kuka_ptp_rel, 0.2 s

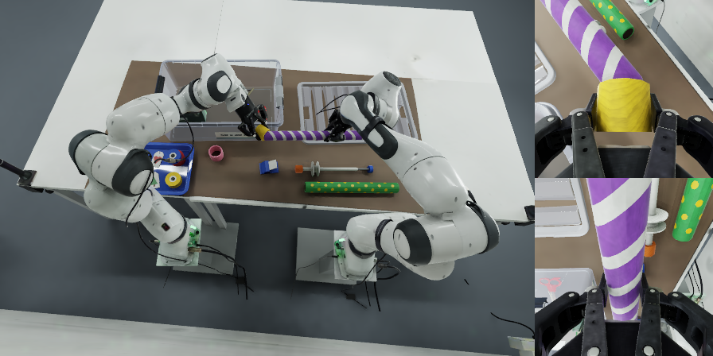R joints 7 -31 6 -141 27 113 90, 370 -213 230, -2 38 -93, -100 -6 0, 38. L joints -44 -10 12 -125 -41 109 109, 360 49 226, -34 -54 -77, -85 52 1, 54. Camera -240 -4 1171, 39 2 -92, 7 -100 1

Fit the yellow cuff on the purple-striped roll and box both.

R: PTP_REL {A1 0.15, A2 0.00, A3 -0.16, A4 0.00, A5 -0.09, A6 0.00, A7 0.06}
R: GRIP(0.0)
L: PTP_REL {A1 0.05, A2 -2.96, A3 -1.14, A4 -3.83, A5 -1.19, A6 5.13, A7 -4.48}
L: GRIP(14.7)
